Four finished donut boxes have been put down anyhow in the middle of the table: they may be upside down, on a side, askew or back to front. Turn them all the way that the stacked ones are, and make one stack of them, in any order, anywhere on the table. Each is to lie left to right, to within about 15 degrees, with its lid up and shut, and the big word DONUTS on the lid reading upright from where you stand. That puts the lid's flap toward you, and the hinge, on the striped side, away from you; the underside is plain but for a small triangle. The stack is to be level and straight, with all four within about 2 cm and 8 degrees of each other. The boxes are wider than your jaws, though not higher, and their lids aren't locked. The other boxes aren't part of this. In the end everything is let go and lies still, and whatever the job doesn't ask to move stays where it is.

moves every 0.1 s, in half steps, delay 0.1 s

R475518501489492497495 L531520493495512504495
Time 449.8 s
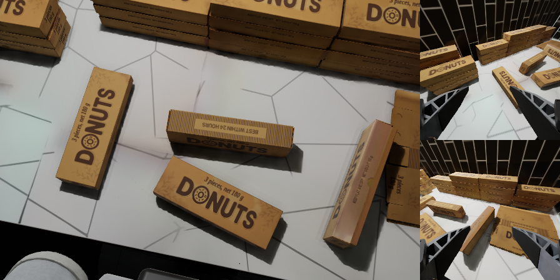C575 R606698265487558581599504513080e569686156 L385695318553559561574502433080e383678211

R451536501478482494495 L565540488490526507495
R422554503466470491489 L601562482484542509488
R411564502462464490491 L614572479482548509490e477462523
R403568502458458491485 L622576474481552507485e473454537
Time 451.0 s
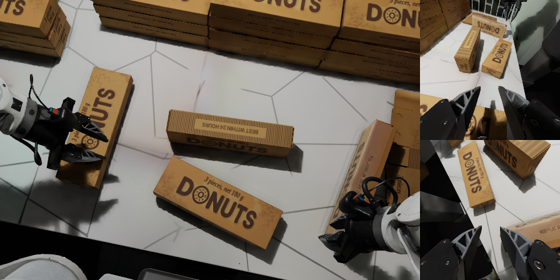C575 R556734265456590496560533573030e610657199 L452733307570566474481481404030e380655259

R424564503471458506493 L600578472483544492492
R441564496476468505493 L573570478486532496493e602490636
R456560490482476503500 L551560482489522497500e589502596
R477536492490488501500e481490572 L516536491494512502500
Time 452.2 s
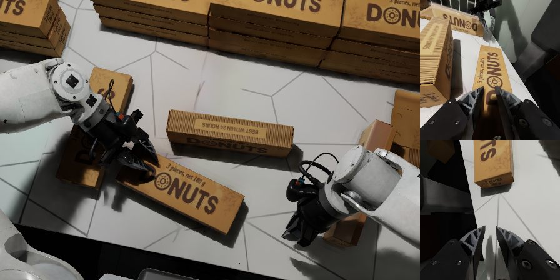C575 R543747265457585470540548578020e609646236 L470747303564559450456474414021e398650290

R479500508506500498500 L480494503511502511500
R459500518510500497500 L459490509523504525500
R436498516513498494500 L446484523534506534500
R428498518514498490500e471482560 L437486528540508541500e469444457
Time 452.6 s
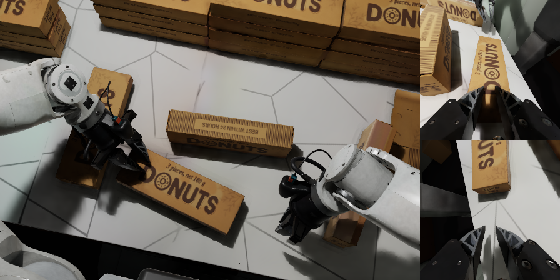C575 R536747270459588477542540581020e607646240 L461747304550575457458478412021e394645285

R425496513514496492500e465476568 L439488527540508541500e474452459
R434496516516492489500 L442492522537508537500
R447500511510494493500 L457498518528508527500
R461508502505496496500 L470504512522506521500
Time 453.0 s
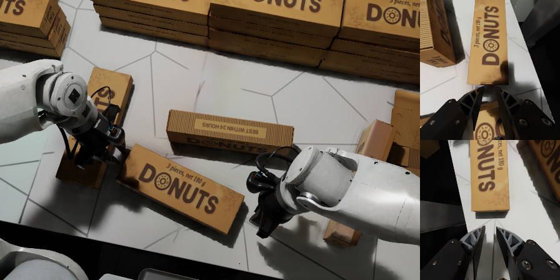C575 R523746275465593486543529586020e602643250 L449747308525594477457489410021e390638279

R482508497e478484531 L486504508511502511500
R492504494e483480519
L502498501
hold
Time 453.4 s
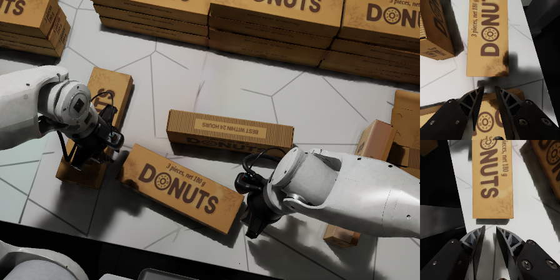C575 R521747275465593487542528586020e599642254 L447748309520596481456491411021e390636278

hold
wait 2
R495514497 L508512500
R489528499 L514526498
R491542496498498499500e468500540 L509540495
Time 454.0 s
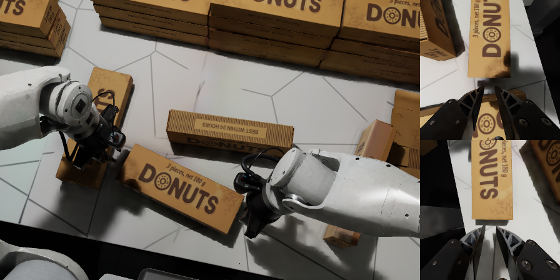C575 R520749275465593487542528586020e598642256 L449750309521596482456492410021e391637280

R495548495e460496544 L505546496
R495542504 L507542494
R488536508 L512536490
R479524508e461498538 L518522489
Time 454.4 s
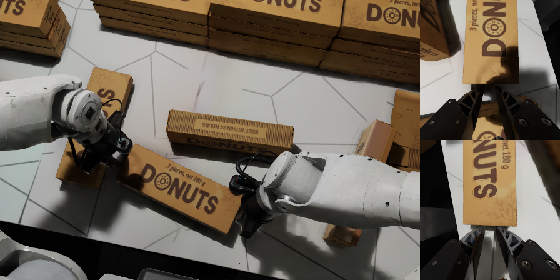C575 R518758275466593486542528586020e592643263 L451758309521596482456492410021e394639284

R474508509e456484537 L521510486
R481498516 L521500486
R482492517 L520498484
R486476518e480470510 L522480483499502496500
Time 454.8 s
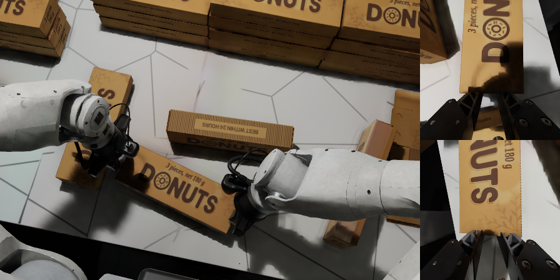C575 R516759275468593484542529586020e587640267 L452759308518597483458492410021e395639286

R492458517e485454500 L523464485498500494500
R511454526505492505500 L536458482495496491500
R528460532506488507500 L550464478495490491500
R534476534506492507500 L549476482495490491500
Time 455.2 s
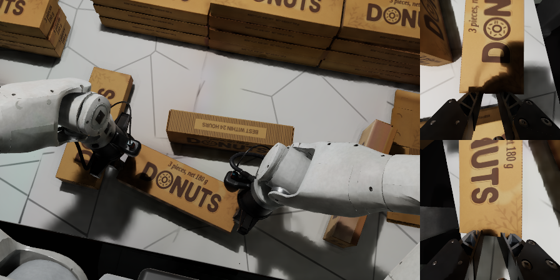C575 R520753277469593482538530588020e586635266 L455753307520597484462492408021e394638284

R533486528506494507500 L542486486497494490500
R514490519504496507500 L527492486496498493500e495510497
R497492513 L517496487
R490494509 L512496490
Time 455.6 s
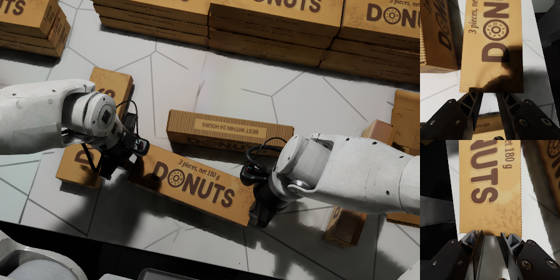C575 R526752279468593482534529589020e588632263 L460752306524596484465493407021e394639284

R488494510 L510496491
R488494510 L510496491
R488494510 L510496493
R488494508 L510496493
R488494508 L510496491
R512490520504492505500 L535492484498494494500
R533486530504486507500 L561488475498486492500
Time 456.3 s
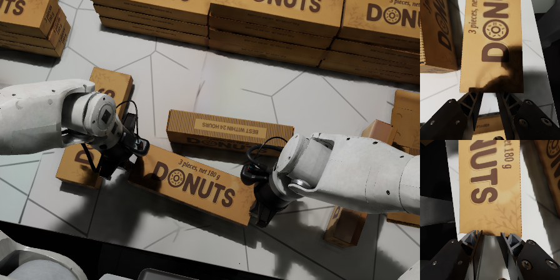C575 R527752280468593481532529590020e588632263 L461752306524596484468493406021e394640284

R566490544505480509500 L587490463497478488500
R579494546503474512500 L600494458494474485500
R567506539503480512500 L584504460494482487500
R548516530505488509500e515522496 L564514468497490488500
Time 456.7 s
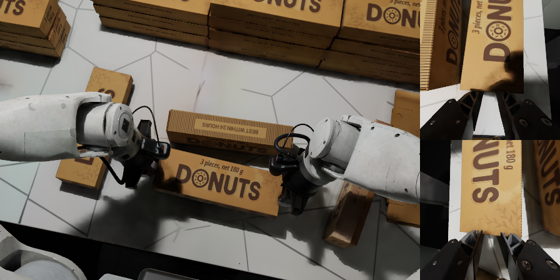C575 R544752288468592478517529594020e590631261 L474752302531594489485493401021e396643287

R518512512502494508500e512520497 L540508479498496492500
R496502501 L521498486496500495500e508498508
R485496500 L513494494
R485496500 L513494496
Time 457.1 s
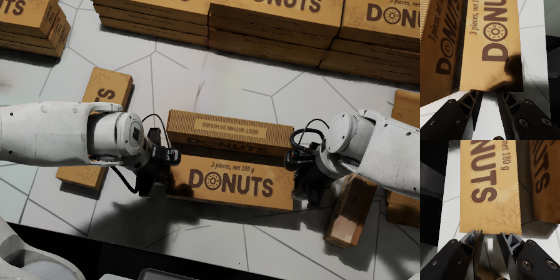C575 R548754289467592478514528595020e592633260 L478754299533594488488492401021e398644289

R485496500 L513494496
R485496500 L513494496
R485496500 L513494496
R485496500 L513494496
R485506498499500504500 L513506494501504496500
R482518497499502504500 L511518495501506496500
R482522497 L510522493499506496500
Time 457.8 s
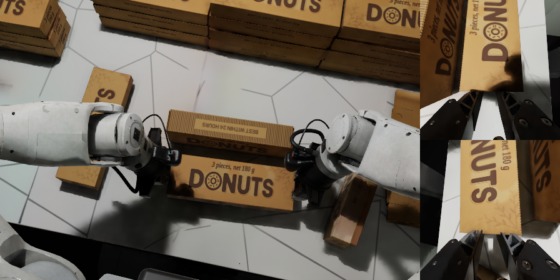C575 R548756288467592477515528595020e592634261 L478756299533594489486493401021e399644290

R483520499 L510520493e526492520
R484512500 L509512495e526486518
R486506502 L508504498
R498504501 L496502501
